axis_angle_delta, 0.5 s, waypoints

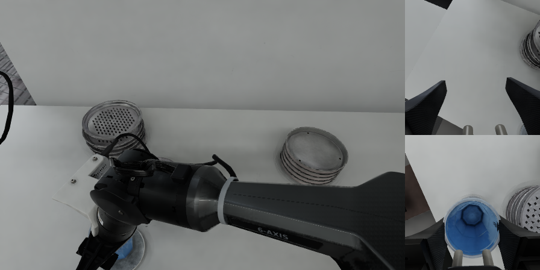R 193 189 72, 13 33 -93, 93 -36 0, 62. L 265 436 179, 45 23 -86, 46 -89 0, 91. Camera 23 48 496, 70 -3 -71, -1 -100 3

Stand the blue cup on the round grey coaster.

right position: 0.3 -0.1 -0.7; rotation: -0.26 0.22 -0.94 0.4; gripper: 6.0
left position: 0.0 0.0 0.0; rotation: -0.25 -0.57 0.78 0.1; gripper: 9.2
